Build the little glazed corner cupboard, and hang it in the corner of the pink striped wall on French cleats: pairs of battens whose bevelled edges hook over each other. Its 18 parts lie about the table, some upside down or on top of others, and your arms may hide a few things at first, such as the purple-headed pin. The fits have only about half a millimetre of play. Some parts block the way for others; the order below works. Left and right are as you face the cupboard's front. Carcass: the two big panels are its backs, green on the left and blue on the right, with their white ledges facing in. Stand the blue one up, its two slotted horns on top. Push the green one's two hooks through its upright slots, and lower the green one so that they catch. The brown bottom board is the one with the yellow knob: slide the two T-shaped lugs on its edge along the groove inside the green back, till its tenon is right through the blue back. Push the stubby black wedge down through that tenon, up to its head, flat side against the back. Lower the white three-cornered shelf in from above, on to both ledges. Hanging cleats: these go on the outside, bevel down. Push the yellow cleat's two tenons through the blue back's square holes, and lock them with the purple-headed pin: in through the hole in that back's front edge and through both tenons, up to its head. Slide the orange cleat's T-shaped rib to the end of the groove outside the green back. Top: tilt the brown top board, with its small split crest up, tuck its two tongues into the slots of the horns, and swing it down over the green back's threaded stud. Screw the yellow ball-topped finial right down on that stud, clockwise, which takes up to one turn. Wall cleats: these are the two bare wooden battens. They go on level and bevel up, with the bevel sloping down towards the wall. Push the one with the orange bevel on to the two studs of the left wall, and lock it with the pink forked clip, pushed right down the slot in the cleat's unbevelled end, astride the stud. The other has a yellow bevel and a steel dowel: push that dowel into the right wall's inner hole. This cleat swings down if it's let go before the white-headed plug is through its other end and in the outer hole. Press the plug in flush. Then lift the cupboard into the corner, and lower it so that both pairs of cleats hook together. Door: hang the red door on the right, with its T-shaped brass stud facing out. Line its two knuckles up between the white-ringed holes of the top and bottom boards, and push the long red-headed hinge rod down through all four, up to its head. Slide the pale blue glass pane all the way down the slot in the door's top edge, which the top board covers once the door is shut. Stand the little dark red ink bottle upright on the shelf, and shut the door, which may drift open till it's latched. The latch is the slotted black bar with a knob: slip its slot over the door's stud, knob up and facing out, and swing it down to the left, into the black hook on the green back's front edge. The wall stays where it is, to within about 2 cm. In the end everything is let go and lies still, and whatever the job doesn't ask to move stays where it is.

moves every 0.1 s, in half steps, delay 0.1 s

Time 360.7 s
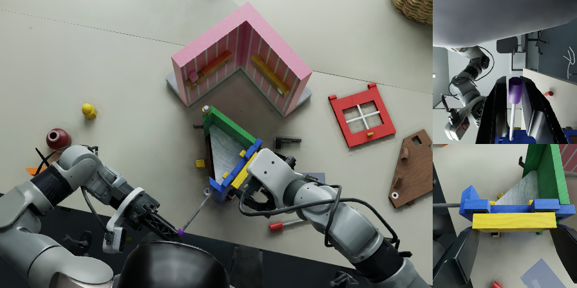C575 R513701290440567544560501580072e567670237 L485702257579500439500600500012e420683267

L505500507e505486513
L505500507
L506500506
L504500505
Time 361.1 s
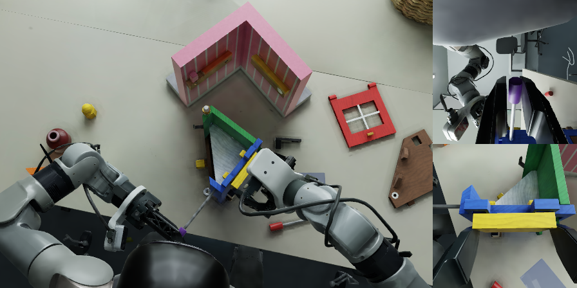C575 R513701290440567544560501580072e567670237 L486702258578501438499600500012e420682268

L503500503
hold
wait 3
R498500501497500497490
R497500503493500492490 L499500503
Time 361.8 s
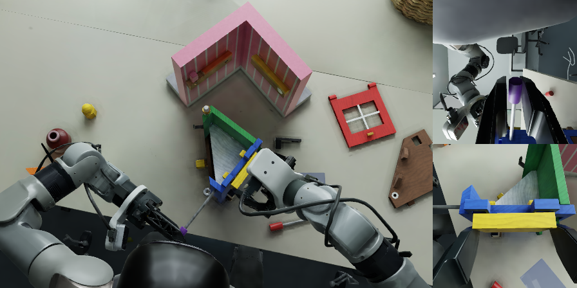C575 R513701290440568543560501580072e567670238 L486702258579500438499600499012e420682269

R496500501494500494490 L499500503
L501500502
L503500503
L505500507
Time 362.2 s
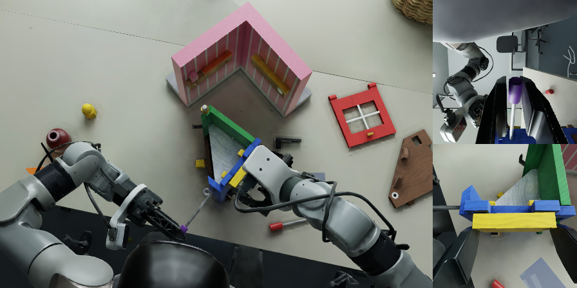C575 R512701290442570542560501580072e566670240 L486702259579500439499600500012e421682269

L507500508
L508500510
L508500512
L508500512
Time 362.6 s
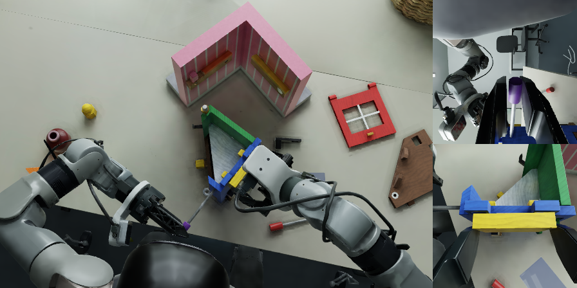C575 R512701290442570542560501580072e566670240 L488702261579500439499600500012e422683270

L507500508
L507500508e506490511
L508500510e507490513
L508500510
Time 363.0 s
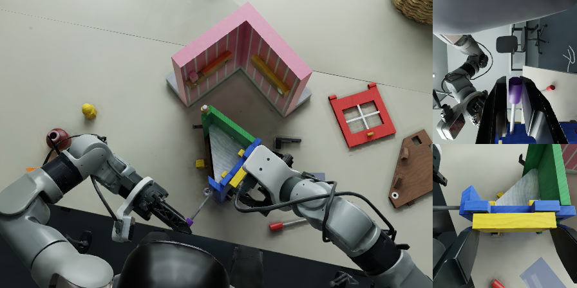C575 R512701290442570542560501580072e566670240 L489702263578502438499600501012e424682272

L506498504
hold
hold
hold
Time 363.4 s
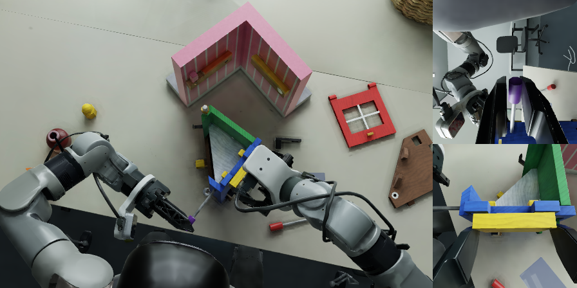C575 R512701290443570542560501580072e566670240 L489702263578500438499600499012e424682273

L505500509501498497490
L507500514
L512500521
L512500523
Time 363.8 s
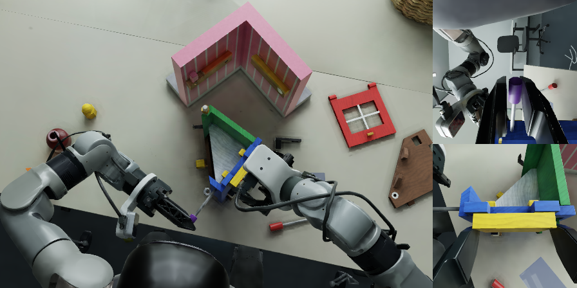C575 R512701291443570542560501580072e566670240 L490702264579500438500600499012e425682274

L514500523
L514500523
L514500523
L514500523
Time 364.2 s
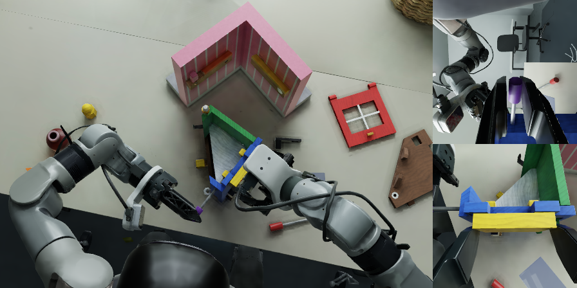C575 R512701291443570542560501580072e566670240 L493702268579500438500600499012e429683276

L512500521
L512502521
L508500516e511486513
L510500518e512486515
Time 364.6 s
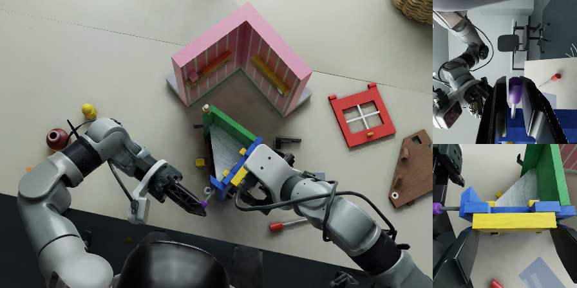C575 R513701291443570543561501580072e566670240 L495702270578499438500600499012e432682279

L510500518
L514500521
L507500514
L503500509
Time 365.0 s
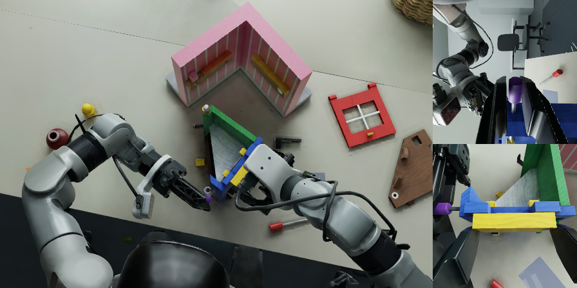C575 R513701291443570543560501580072e566670240 L497702273579499438500600499012e434681280

L499500504
L499500504
L499500504
L499500504
hold
L499500504
L499500504
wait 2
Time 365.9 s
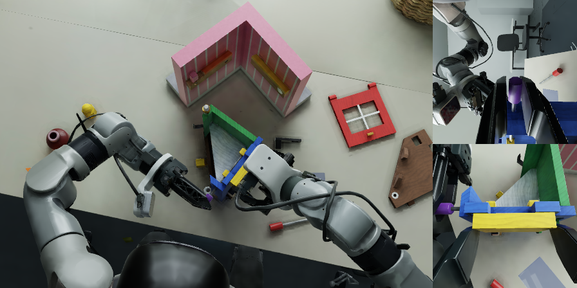C575 R513701291443570543561500580072e566670240 L497702273578500438500600499012e434681281

hold
L502500506
L503500509
L506500511
L506500511
